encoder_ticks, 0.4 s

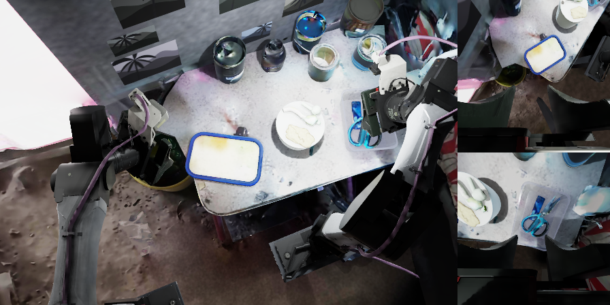R joints -54 88 66 -55 -24 -50, 209 -440 106, 45 8 -89, 1 -100 -8, 58. L joints -18 85 73 -46 35 30, 300 46 180, 23 -68 -70, -87 -46 16, 68. Camera 48 -14 1051, 22 -9 -97, -37 -93 0
1435,3052,2798,1426,1774,1478,58,1839,3018,2877,1527,2444,2391,68

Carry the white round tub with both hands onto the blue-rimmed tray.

1411,3035,2780,1381,1683,1305,59,1781,3116,2874,1592,2543,2484,68
